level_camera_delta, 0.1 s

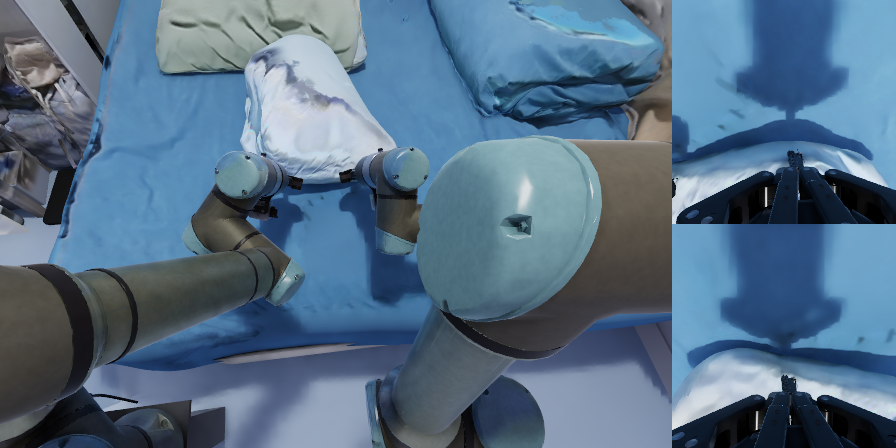R 100 698 498, -19 82 54, -95 0 -32, 0. L -86 685 460, 11 83 54, -98 0 20, 0. Camera 759, 6 89 44, 100 -7 0

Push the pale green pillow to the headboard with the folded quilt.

R496500516502500501501 L497500516503499499500
